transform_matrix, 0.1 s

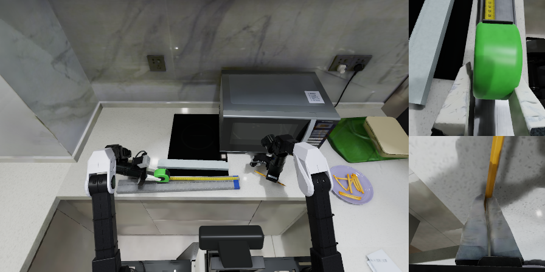R 389 -257 37, -6 -8 -100, 88 -47 -2, 6. L 386 259 71, 3 -88 -48, -100 -4 2, 34. Camera -62 58 885, 64 -1 -77, -1 -100 0
right matrix: 0.467 0.882 -0.062 0.389 0.879 -0.471 -0.075 -0.257 -0.096 -0.019 -0.995 0.037; gripper: 0.006
left matrix: 0.032 -0.999 0.025 0.386 -0.478 -0.038 -0.878 0.259 0.878 0.016 -0.478 0.071; gripper: 0.034

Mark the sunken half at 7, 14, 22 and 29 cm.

right matrix: 0.469 0.879 0.083 0.399 0.867 -0.477 0.142 -0.224 0.165 0.006 -0.986 0.063; gripper: 0.000
left matrix: 0.027 -0.999 0.025 0.387 -0.495 -0.035 -0.868 0.261 0.868 0.011 -0.496 0.068; gripper: 0.000
